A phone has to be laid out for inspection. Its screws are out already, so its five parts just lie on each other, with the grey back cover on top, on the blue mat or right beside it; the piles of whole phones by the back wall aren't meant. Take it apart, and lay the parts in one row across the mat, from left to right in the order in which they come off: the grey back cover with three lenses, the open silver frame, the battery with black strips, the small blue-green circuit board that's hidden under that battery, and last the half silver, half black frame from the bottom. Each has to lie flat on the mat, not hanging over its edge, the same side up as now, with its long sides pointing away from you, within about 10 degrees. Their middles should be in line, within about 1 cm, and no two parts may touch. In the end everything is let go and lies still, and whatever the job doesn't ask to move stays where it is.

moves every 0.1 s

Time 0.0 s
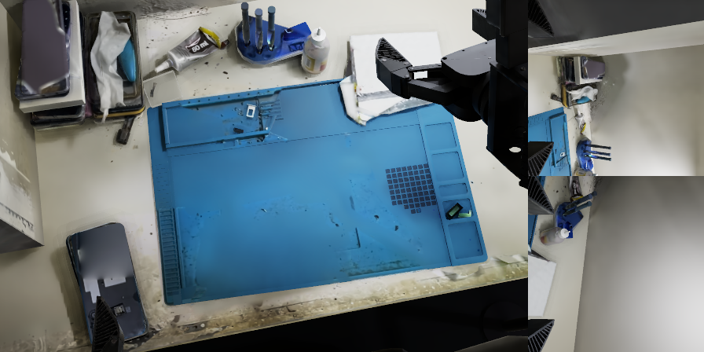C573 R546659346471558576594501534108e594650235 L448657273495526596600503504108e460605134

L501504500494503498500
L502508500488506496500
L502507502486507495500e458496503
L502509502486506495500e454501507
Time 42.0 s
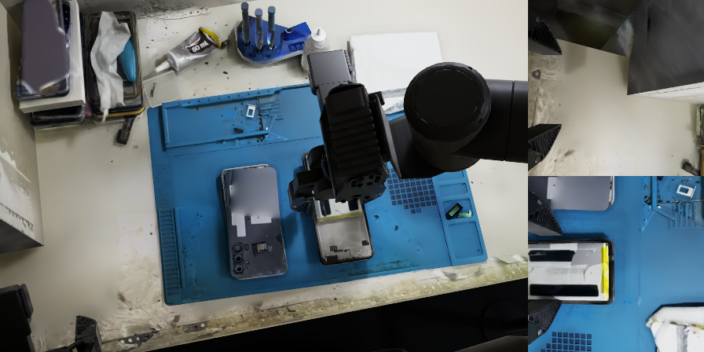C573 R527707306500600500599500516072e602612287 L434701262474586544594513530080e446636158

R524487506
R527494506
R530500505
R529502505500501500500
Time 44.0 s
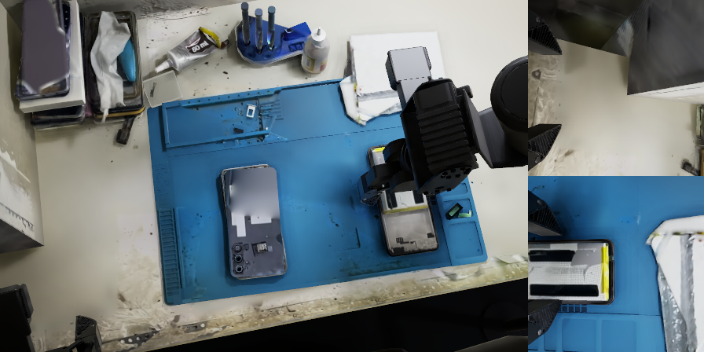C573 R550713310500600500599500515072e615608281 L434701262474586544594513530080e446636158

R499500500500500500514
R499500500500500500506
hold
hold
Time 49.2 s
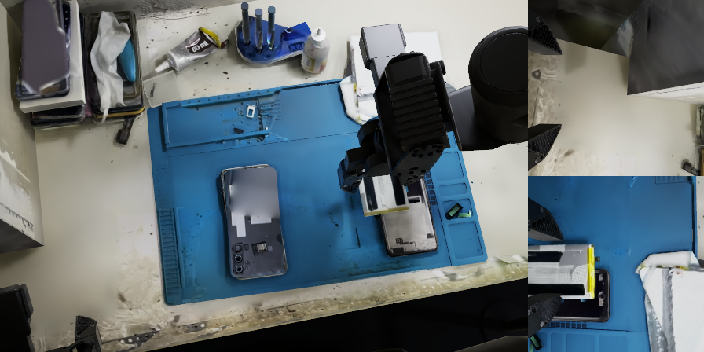C573 R539704311501600499599500515061e609607285 L434701262474586544594513530080e446636158

R464503485
R465503485
R478502490
R482504491500500500500
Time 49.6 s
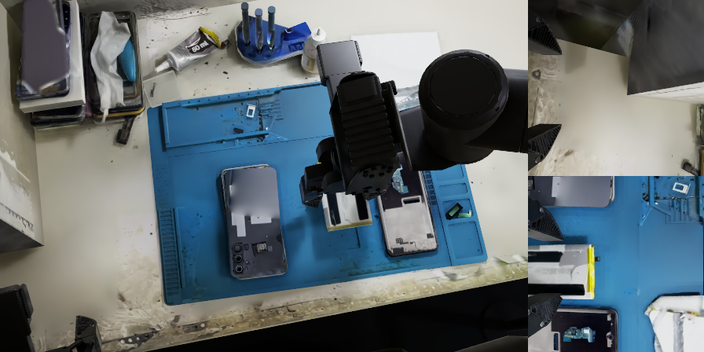C573 R528705307500600499599500515061e603611287 L434701262474586544594513530080e446636158

R482506492
R480507490
R489505494
R494508496501500500500
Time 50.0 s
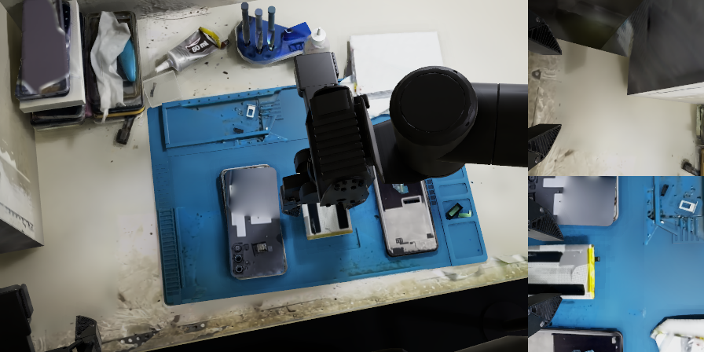C573 R522706304500600499599500515061e598613288 L434701262474586544594513530080e446636158

R497510498
R497511496
R497509498
R497508497
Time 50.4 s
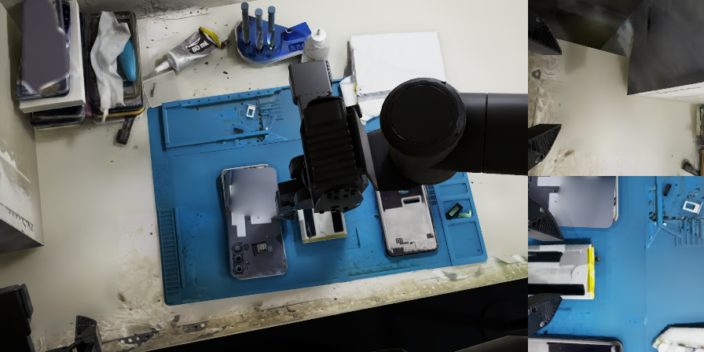C573 R521710304500600500599500515061e597615288 L434701262474586544594513530080e446636158

R498508498e496498503
R498509498e496498503
R499506500
R499503500
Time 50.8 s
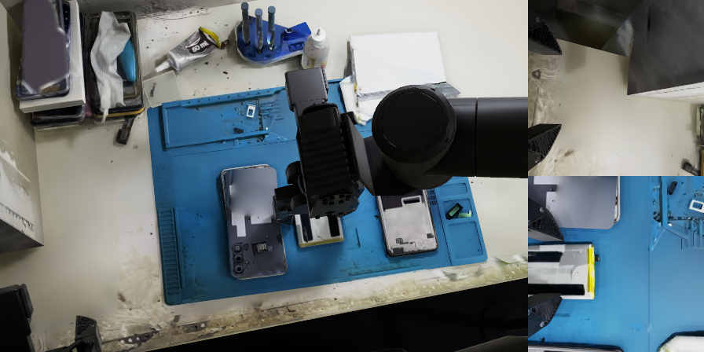C573 R520713303500600500599500515061e595615288 L434701262474586544594513530080e446636158

hold
hold
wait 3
R500500500500500500514
R500500500500500500506
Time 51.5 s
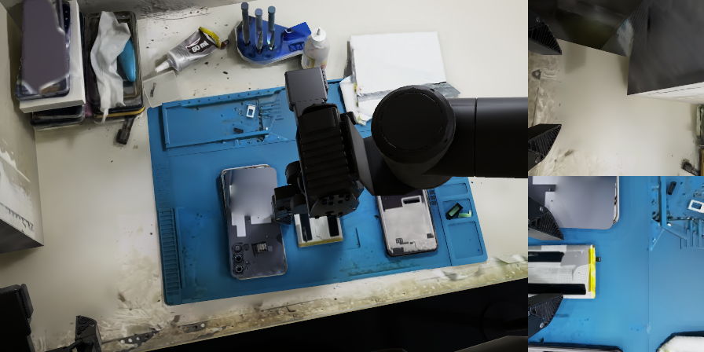C573 R520713303500600500599500515065e595615288 L434701262474586544594513530080e446636158

hold
hold
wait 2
R500489500
R501478500
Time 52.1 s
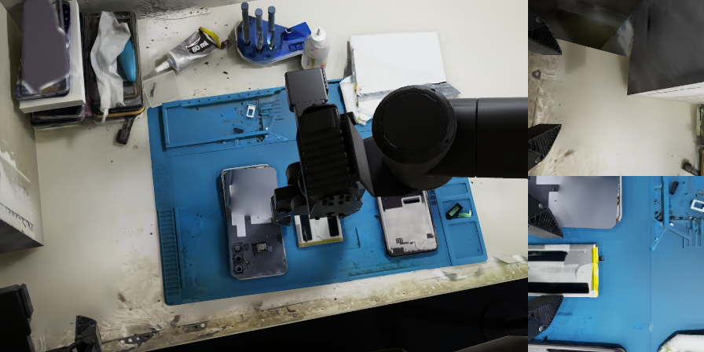C573 R520712302501600500599499515067e595615288 L434701262474586544594513530080e446636158

R509474506500500501493
R518477511501500501493
R527486514501500500486
R529492513500500500489
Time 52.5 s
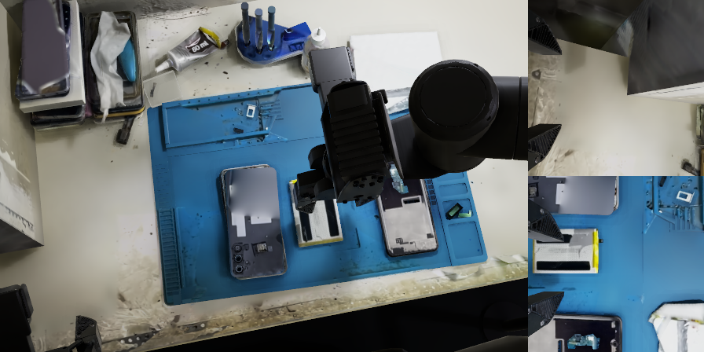C573 R528704305500600499599500516057e603610288 L434701262474586544594513530080e446636158

R531496513500501500485
R531498514501501500490
R529500514501500500488
R525501512500500500492
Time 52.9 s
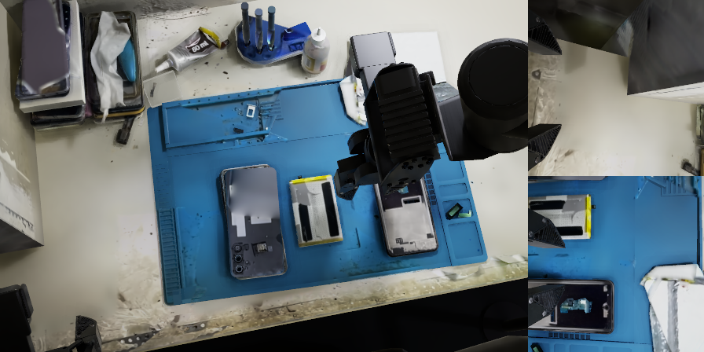C573 R539704310500600499599501516043e610606286 L434701262474586544594513530080e446636158

R521501510500500500495
R513500506
R510501505
R510501505
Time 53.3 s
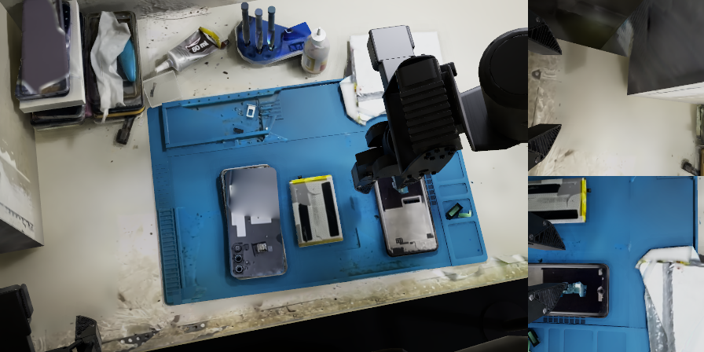C573 R543705312499600499599501516040e612605284 L434701262474586544594513530080e446636158

R512501505
R510501504
R508501504
R508501504
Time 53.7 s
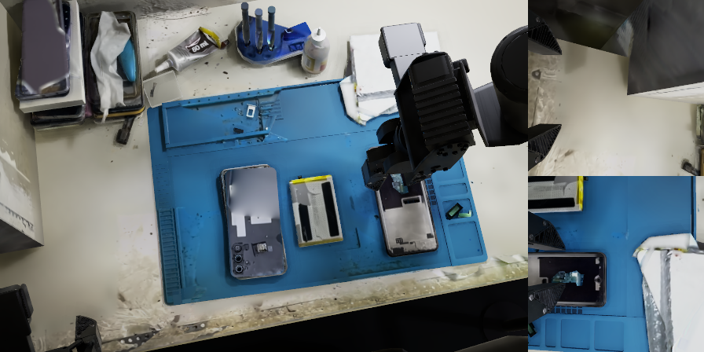C573 R547706313499600499599501516040e614604284 L434701262474586544594513530080e446636158

R509500504
R508500504
R505500503
R502499502
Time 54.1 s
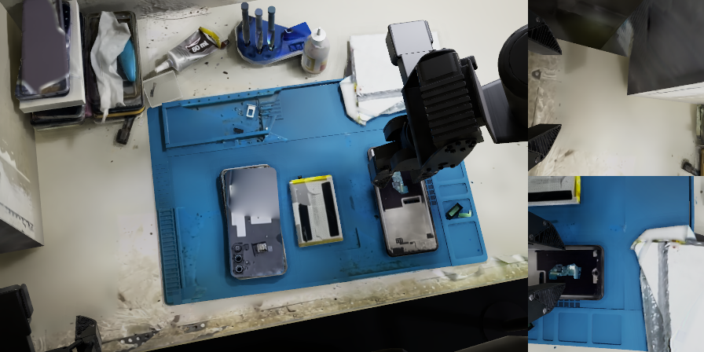C573 R549706314499600499599501516040e614604283 L434701262474586544594513530080e446636158

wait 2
R501503501
R501507501500499500500
R501508500
R501508498500498499500
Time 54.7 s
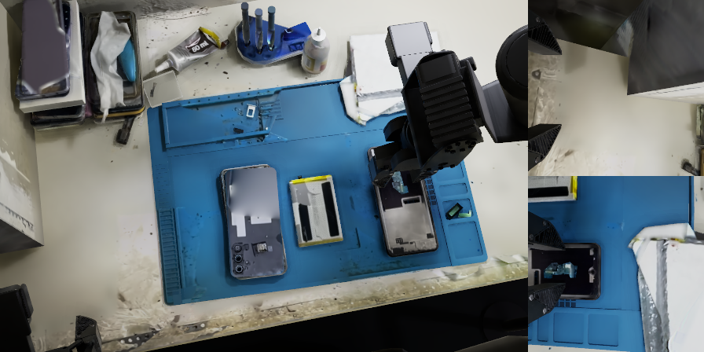C573 R549708315499600500599501516040e614604284 L434701262474586544594513530080e446636158

R500508499
R499509498
R500507499
R501503499
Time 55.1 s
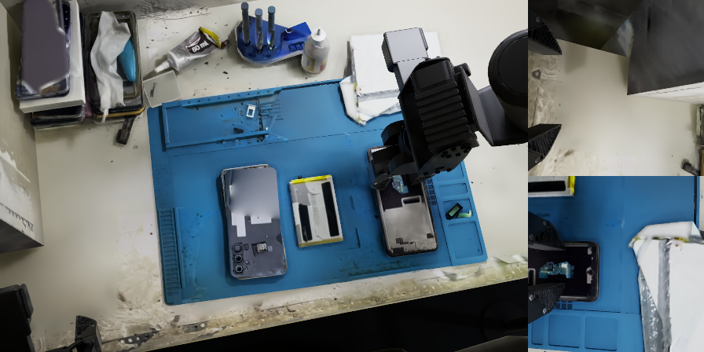C573 R549711315500600500598500518040e613605284 L434701262474586544594513530080e446636158

R500501499
hold
hold
R500500499500499500473
R500500499500499500473
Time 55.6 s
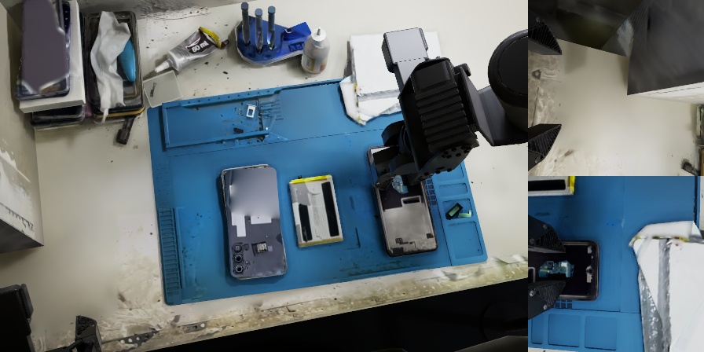C573 R549711315500600500598500518027e613605284 L434701262474586544594513530080e446636158

R499500499500500501480
R500501499500500500492
R500501499499500500495
R500500499499500500495
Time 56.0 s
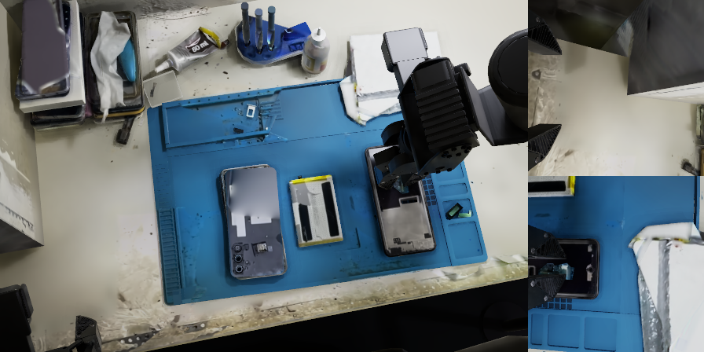C573 R549711315500600500598500518019e612605284 L434701262474586544594513530080e446636158

R500500499500500500495
R500500499500500500505
hold
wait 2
R501490500
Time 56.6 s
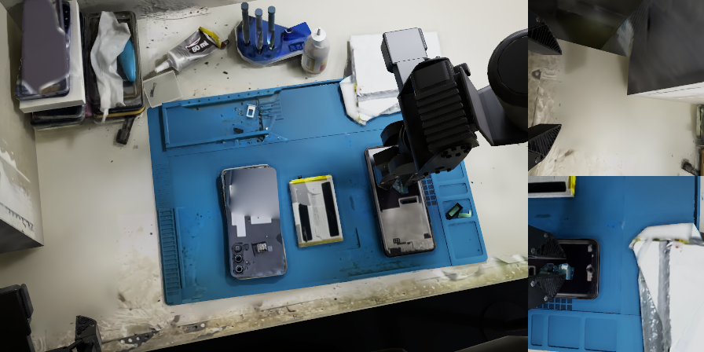C573 R549710314500600500598500518019e613605284 L434701262474586544594513530080e446636158

R501480500
R491477499
R482478496
R475488490
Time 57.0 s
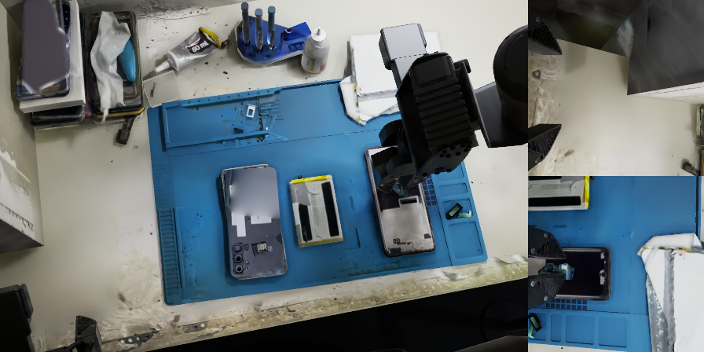C573 R546704312501600499598499518019e614604284 L434701262474586544594513530080e446636158

R471497489
R480500492
R484503492500501501500
R485505493
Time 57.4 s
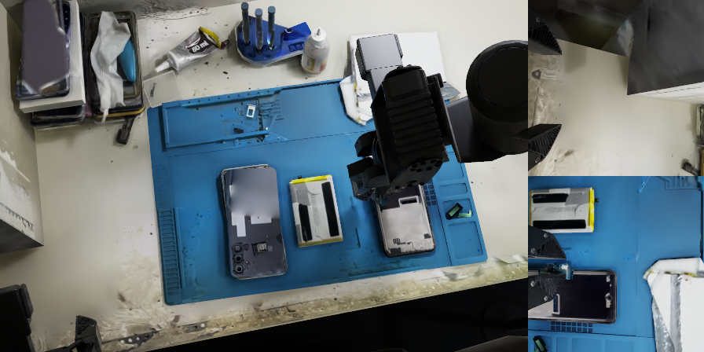C573 R539704308500600500599500516019e611606285 L434701262474586544594513530080e446636158

R482506491
R489504495
R494506498
R497508500
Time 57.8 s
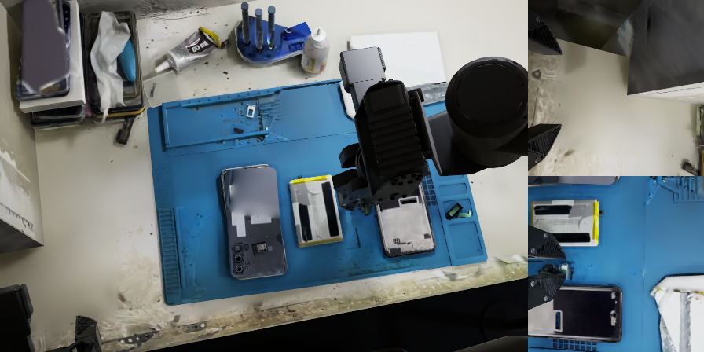C573 R535706306500600500599500517019e608608286 L434701262474586544594513530080e446636158

R497508500
R498507500
R497507501
R497507501
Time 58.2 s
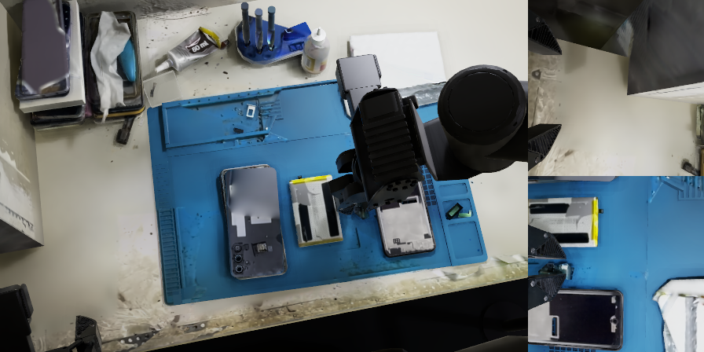C573 R535710305500600499599500517019e607610286 L434701262474586544594513530080e446636158

R497507501
R498504501
R499503500
R500503500
R500502500
R500502500
R500502500
R500503500
R500503500
R500502500
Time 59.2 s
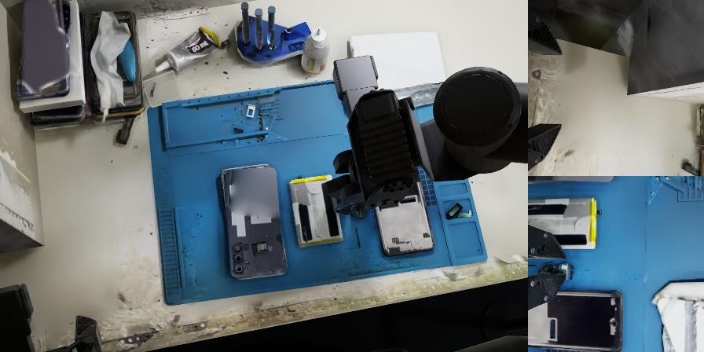C573 R534711306500600500599500517019e606610286 L434701262474586544594513530080e446636158

R500502500500501500514
R500503500500501500506
R501503500
R502502500
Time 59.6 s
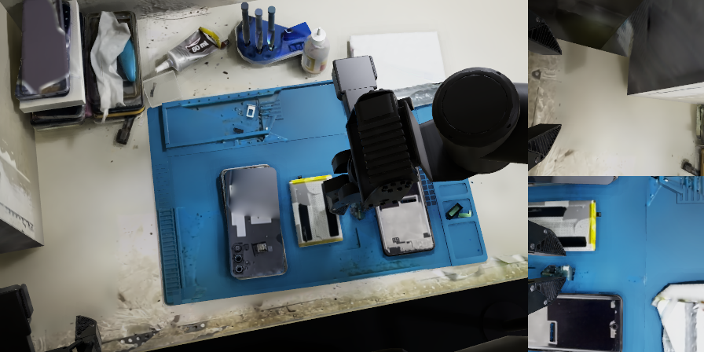C573 R533711306499600500599501517026e606610286 L434701262474586544594513530080e446636158

R502502500
R502502500
R502491500
R502480500
R489475500501501500510
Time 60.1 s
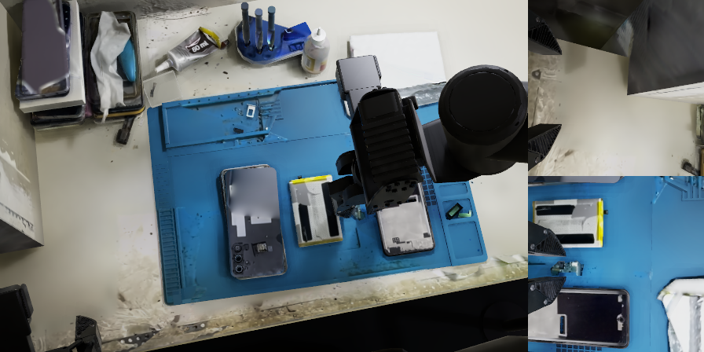C573 R535707304501600499599499516026e607609286 L434701262474586544594513530080e446636158

R477476500502501501510
R468485494501501502522
R466491493501502501517
R465495491500502501525
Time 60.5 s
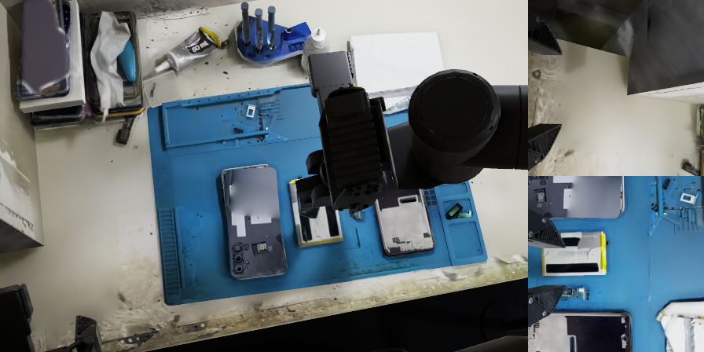C573 R524702302501600500599499513047e601611288 L434701262474586544594513530080e446636158

R464497490500501501518
R466500492500502501523
R466502492500502501515
R470505493500502500517e473502508
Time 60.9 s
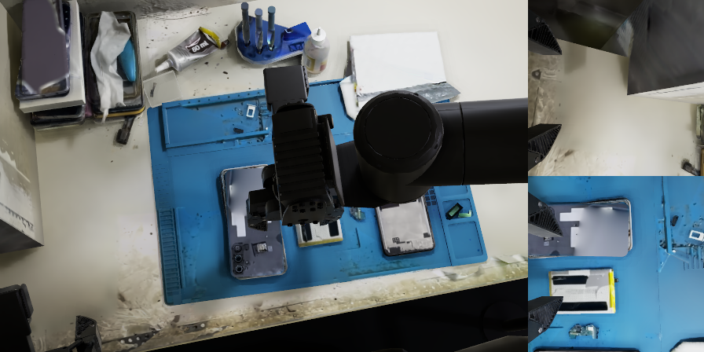C573 R513703298500600499599500511069e592615290 L434701262474586544594513530080e446636158

R474505494501502500511e475499508
R481504497501501500507
R488502499
R490503500501501500505
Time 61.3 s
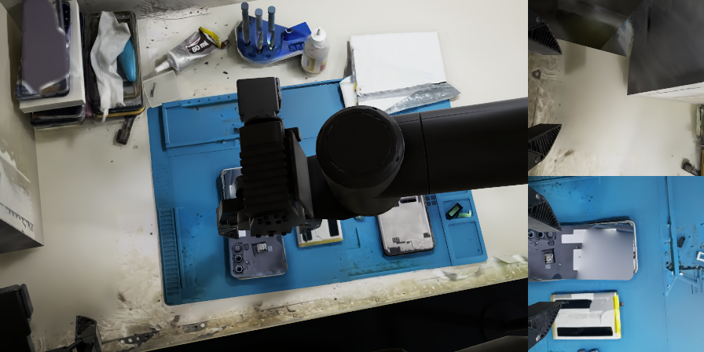C573 R504705295500600500600500509080e584615292 L434701262474586544594513530080e446636158

R490504499
R490504497e489494505
R492503499e490491507
R493501502501500500500
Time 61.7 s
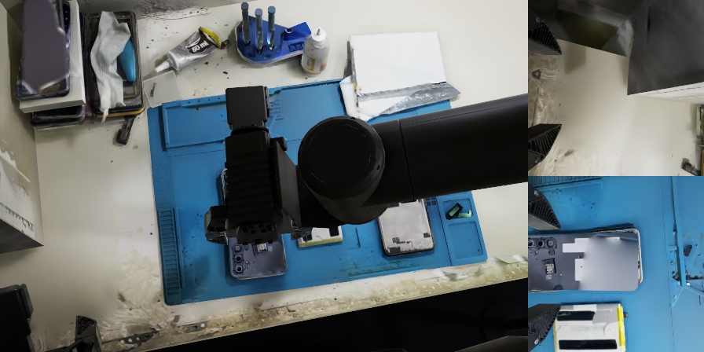C573 R501707294500600500600500508084e580614293 L434701262474586544594513530080e446636158

R492501502
R492502501
R493502500
R496501500e495495503
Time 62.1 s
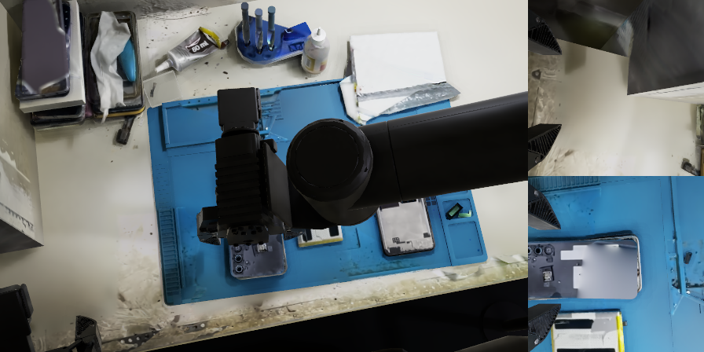C573 R499708293500600499600500508084e578614293 L434701262474586544594513530080e446636158

R498500501e497494503
R499498503
R498498502
R498498502
R498498501
R498498501
R499499501
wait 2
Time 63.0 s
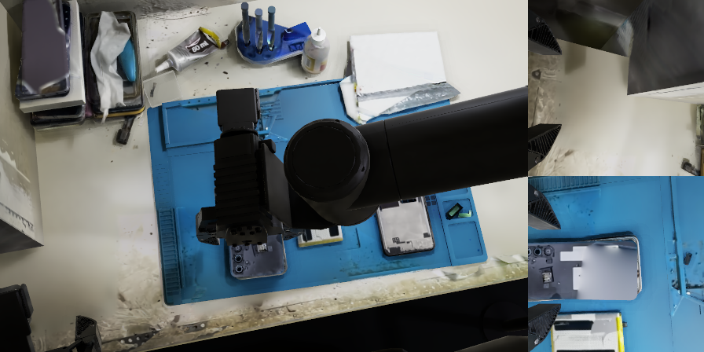C573 R499708294500600500600500508084e577613293 L434701262474586544594513530080e446636158

hold
R500500492
R500500485
R501502482499500500500
R503503488
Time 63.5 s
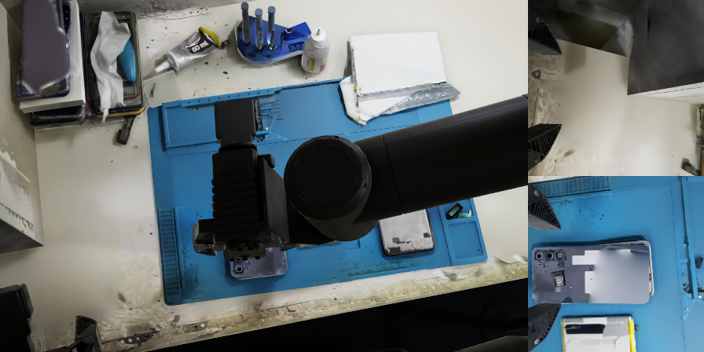C573 R498707290499600500600501508084e578614293 L434701262474586544594513530080e446636158

R503506492
R503509494e498497502
R502510493e497496502
R502508495499499500500
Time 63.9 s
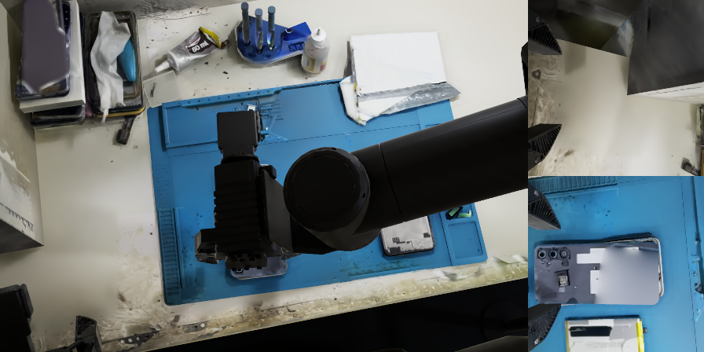C573 R498710287499600499600501508084e577614293 L434701262474586544594513530080e446636158

R501507495
R503508496
R503508496
R502505497
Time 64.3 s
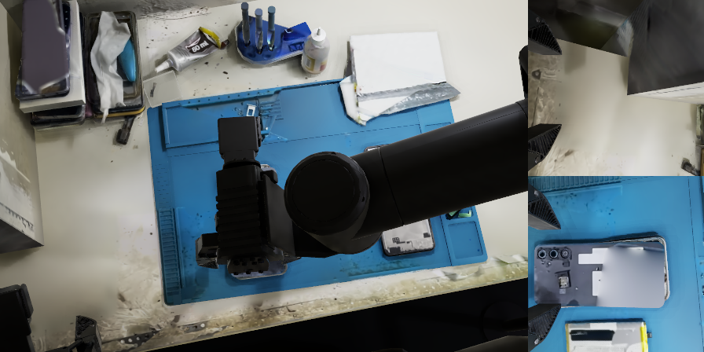C573 R498711286499600499600502508084e577615293 L434701262474586544594513530080e446636158

R502503498
R502502498
R502502498
R502502498
R501502499
hold
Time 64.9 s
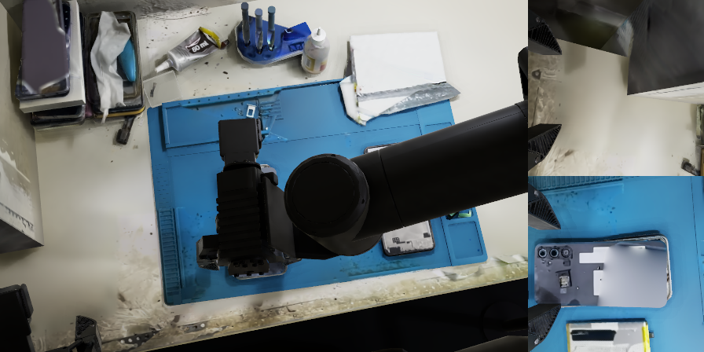C573 R499712286499600499600501508084e577615293 L434701262474586544594513530080e446636158

hold
hold
R500500500500500500480
R500500500500500500480
R500500500500500500484
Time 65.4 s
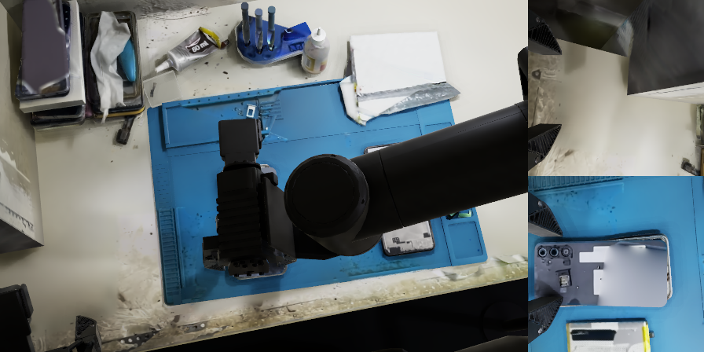C573 R499712286499600499600501508069e577615293 L434701262474586544594513530080e446636158

R500500500500500500494
hold
hold
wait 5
R500501500500500500512
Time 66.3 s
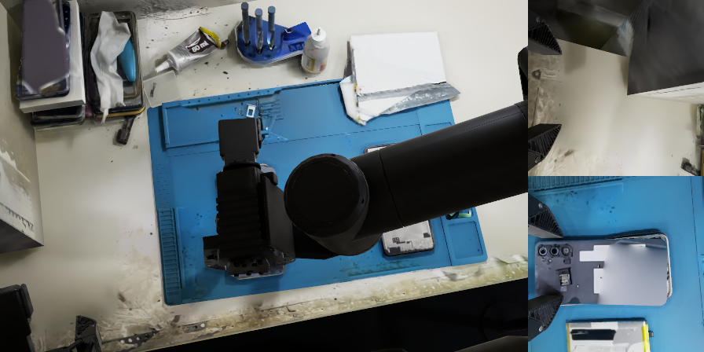C573 R499712286499600499600501508068e577615293 L434701262474586544594513530080e446636158

R500501500500500500512
R501500500500500500510
hold
hold
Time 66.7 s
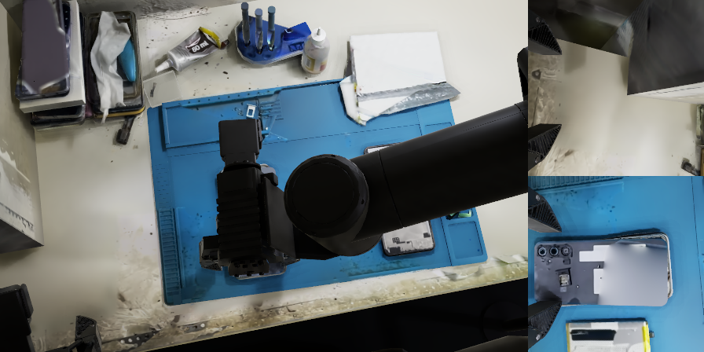C573 R499712286499600499600501508079e577615293 L434701262474586544594513530080e446636158

hold
hold
hold
R499500500
R499501500
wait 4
R500500500500500500485
R500500500500500500485
R500500500500500500488
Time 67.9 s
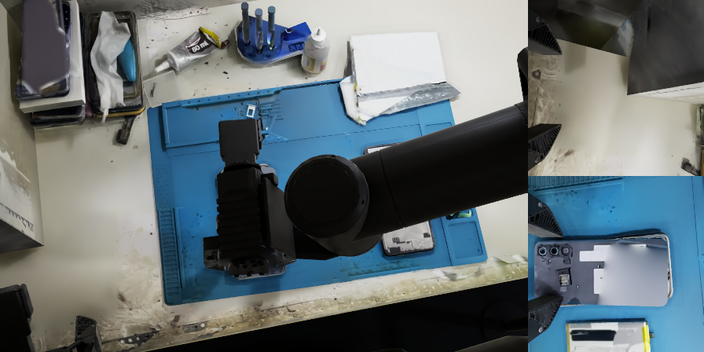C573 R499712286499600499600501508068e577615293 L434701262474586544594513530080e446636158

R500500500500500500495
hold
hold
hold
R500500500500500500507
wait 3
R500489500
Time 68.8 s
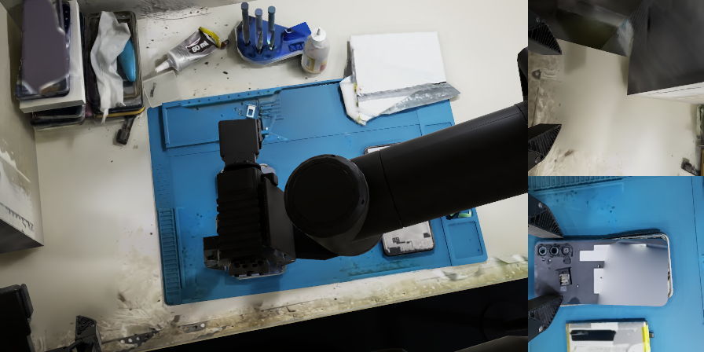C573 R499712286499600499600501508068e576615293 L434701262474586544594513530080e446636158

R499478500
R487478500501499500500
R476484499501498500500
R468492496500497500500
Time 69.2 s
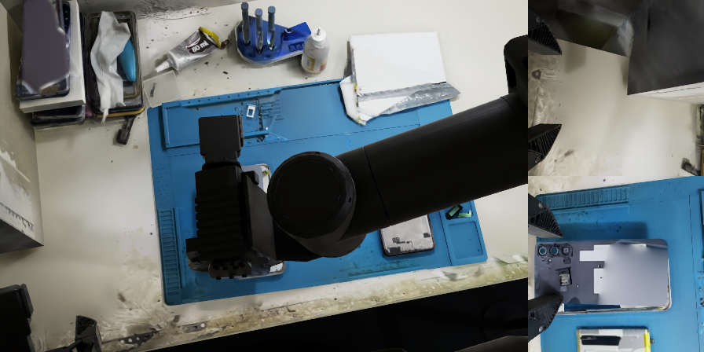C573 R493706284500600499599500510068e573613294 L434701262474586544594513530080e446636158

R467498498501497500500
R480500499
R484503498
R484506499500499499500
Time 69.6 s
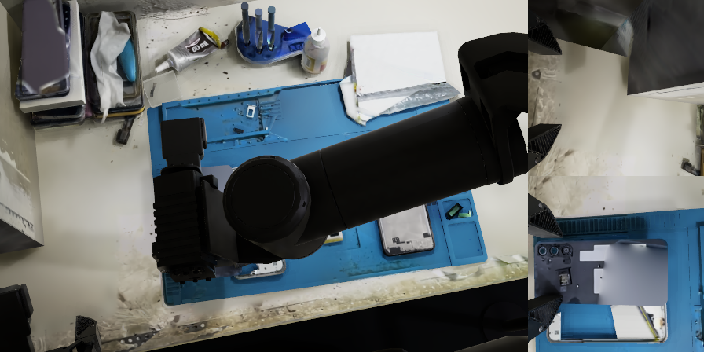C573 R485706284500600500599500512068e564614293 L434701262474586544594513530080e446636158

R482506496e479499498
R489503498
R495505501500499500500
R497508501
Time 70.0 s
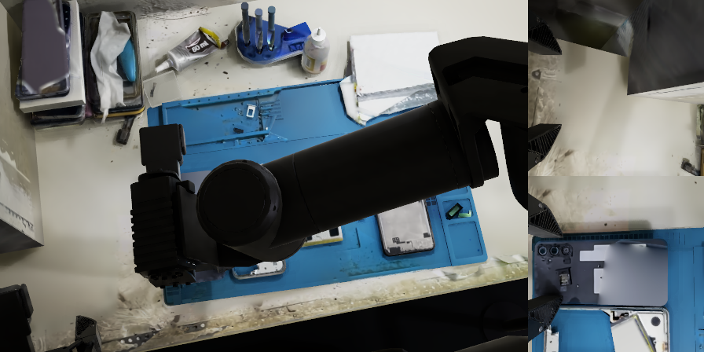C573 R479708283499600499599501514068e558614292 L434701262474586544594513530080e446636158

R499509500
R499508499
R498508499
R498508499
